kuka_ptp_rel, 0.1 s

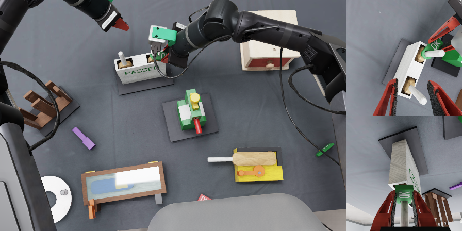R joints 34 171 -106 0 -57 -12, 547 39 156, 13 50 -85, -97 25 1, 24. L joints -45 165 -131 -25 78 29, 598 144 260, -1 -45 -89, -86 -44 24, 31. Camera 211 64 921, 22 -3 -98, -12 -99 0

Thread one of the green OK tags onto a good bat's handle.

R: PTP_REL {A1 -0.16, A2 0.02, A3 -0.04, A4 -0.11, A5 0.06, A6 -0.03}
R: GRIP(0.2)
L: GRIP(31.7)
